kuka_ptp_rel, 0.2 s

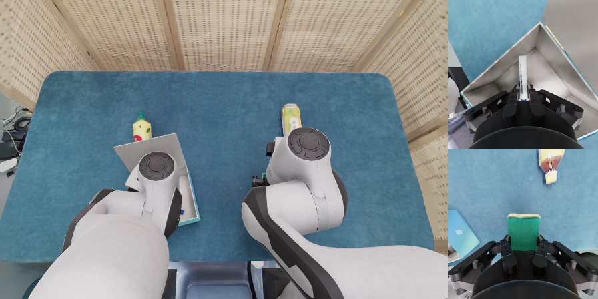R joints 10 -23 9 -167 7 141 -24, 301 -153 135, -6 0 -100, -15 -99 1, 53. L joints 56 -15 -85 -168 -26 156 -116, 286 170 41, -8 14 -99, 92 -37 -13, 15. Camera 158 -5 856, 36 -1 -93, -1 -100 1

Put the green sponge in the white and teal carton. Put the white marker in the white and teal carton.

R: GRIP(13.2)
L: PTP_REL {A1 7.36, A2 0.04, A3 -7.39, A4 0.17, A5 -0.30, A6 1.30, A7 0.13}
L: GRIP(35.9)
